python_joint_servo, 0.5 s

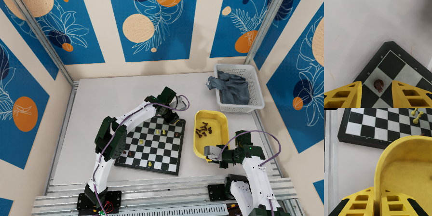R joints -10 45 28 -62 -47 -93, 142 -209 103, 26 70 -67, 96 -15 22, 5. L joints -42 126 105 -41 10 20, 382 -72 85, 22 -43 -87, -90 -44 -1, 30. Camera -138 4 954, 55 -1 -83, -5 -100 -2
right.servo_j([-0.178, 0.790, 0.490, -1.087, -0.825, -1.628])
right.gripper.move(0.005)
left.servo_j([-0.727, 2.199, 1.830, -0.717, 0.170, 0.355])
left.gripper.move(0.030)

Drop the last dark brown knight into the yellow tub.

right.gripper.move(0.000)
left.servo_j([-0.728, 2.191, 1.826, -0.734, 0.167, 0.369])
